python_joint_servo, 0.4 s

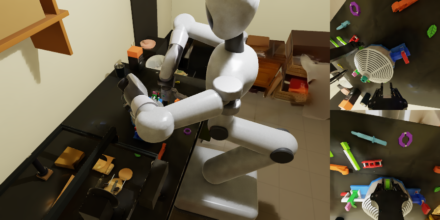R joints 97 11 -121 -100 -1 -5 59, 301 7 58, -1 0 -100, -5 100 0, 25. L joints -88 40 100 -87 54 -49 -24, 475 84 136, 16 -39 -91, 46 84 -28, 24. Camera 44 879 976, 21 -69 -69, -96 -29 0
right.servo_j([1.698, 0.187, -2.114, -1.739, -0.015, -0.081, 1.034])
right.gripper.move(0.025)
left.servo_j([-1.536, 0.699, 1.748, -1.525, 0.938, -0.857, -0.412])
left.gripper.move(0.024)

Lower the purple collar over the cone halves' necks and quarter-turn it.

right.servo_j([1.714, 0.195, -2.101, -1.754, 0.000, -0.084, 1.048])
right.gripper.move(0.056)
left.servo_j([-1.543, 0.700, 1.744, -1.513, 0.913, -0.855, -0.423])
left.gripper.move(0.025)
